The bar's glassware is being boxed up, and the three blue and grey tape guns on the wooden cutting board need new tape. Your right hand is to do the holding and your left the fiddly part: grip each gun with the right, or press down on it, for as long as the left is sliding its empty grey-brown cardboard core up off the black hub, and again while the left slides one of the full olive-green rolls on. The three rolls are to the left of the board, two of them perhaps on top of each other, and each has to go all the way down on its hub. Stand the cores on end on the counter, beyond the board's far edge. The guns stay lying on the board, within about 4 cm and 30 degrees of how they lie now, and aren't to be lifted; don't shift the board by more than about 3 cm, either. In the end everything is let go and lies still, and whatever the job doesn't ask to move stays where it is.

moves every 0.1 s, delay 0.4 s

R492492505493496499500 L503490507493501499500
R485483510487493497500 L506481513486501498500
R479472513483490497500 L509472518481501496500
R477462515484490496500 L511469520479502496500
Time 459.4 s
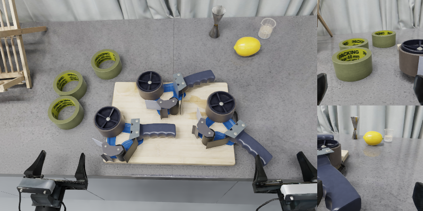C562 R565659298496508600600500504100 L424659302506508600599510494100

R476462515483490496500 L513475520478502496500
R475465515483489496500 L515479519477502496500
R473470514484488496500 L516487517477502497500
R472474513486486496500 L515493515478502500500
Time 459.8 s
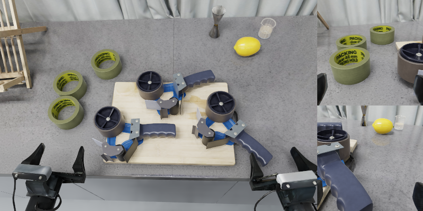C562 R560658300488526596599500512100 L425653306507523597599507491100

R470479511490483495491 L514499513479503502500
R469481510494480494491 L514503511479505504500
R467485508496478494490 L517506509478507505500
R466487507496478494494 L519509508478508505500
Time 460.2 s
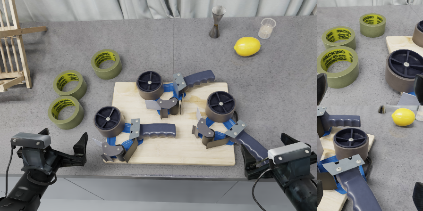C562 R552650304478546586597499525100 L431646312512546588599501486100

R465489507496478495491 L520510507478508504500
R464490506496478495493 L520511506478508504500
R462490504496477495490 L520512505478508504500
R461489503495477496493 L520512503478508504500
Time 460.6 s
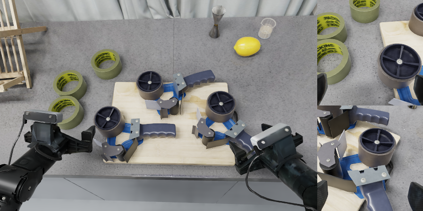C562 R543648307464557574589496546088 L436646317514566574598501481100

R461489502495477496491 L513508498485506503500
R462490502494477496494 L506503493491503501500
R462489500495476497491 L502500491495502501500
R461489499494476497493 L501499490497501500500
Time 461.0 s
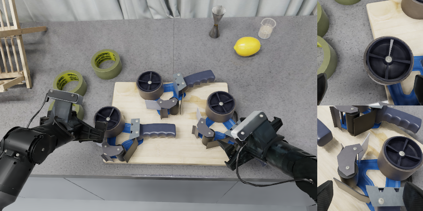C562 R533649311454566560575493566076 L442650321515582555596501472100

R461489497494476497490 L500499490
R461489496494476497493 L500499490
R463491495494477497500 L500498491
R466491494494480498500 L500497493
